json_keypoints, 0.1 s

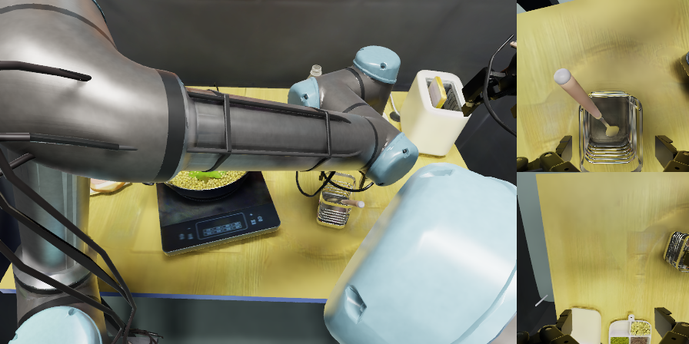R 399 -398 339, 26 0 -97, 0 100 0, 88. L 401 -163 128, 0 0 -100, 22 97 0, 87. Camera -110 28 723, 67 1 -74, 2 -100 1
{"right": {"points": [367.6, -398.7, 455.0, 399.1, -452.3, 339.1, 398.9, -344.7, 339.3]}, "left": {"points": [401.4, -163.2, 247.6, 413.2, -110.6, 127.8, 389.2, -214.8, 127.4]}}

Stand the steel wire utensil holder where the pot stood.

{"right": {"points": [367.5, -398.6, 454.8, 399.1, -452.1, 339.0, 398.9, -344.5, 339.1]}, "left": {"points": [401.2, -163.7, 274.6, 413.3, -111.2, 154.7, 389.2, -216.1, 154.6]}}
